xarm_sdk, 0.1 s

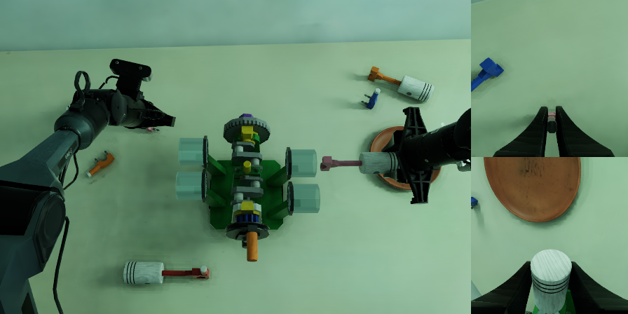R 361 -272 121, 25 26 -93, -97 1 -26, 40. L 510 201 67, 47 -14 -87, -29 -96 0, 10. Camera 18 12 855, 44 0 -90, -2 -100 -1
right.set_servo_cartesian([360.6, -272.1, 121.0, -164.5, 14.5, -86.9])
right.set_gripper_position(337)
left.set_servo_cartesian([509.8, 201.1, 66.6, -179.7, -29.5, -17.0])
left.set_gripper_position(87)

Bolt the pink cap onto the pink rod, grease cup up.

right.set_servo_cartesian([360.5, -272.0, 121.1, -164.5, 14.5, -86.9])
right.set_gripper_position(0)
left.set_servo_cartesian([497.4, 184.1, 113.2, -180.1, -29.6, -16.7])
left.set_gripper_position(0)
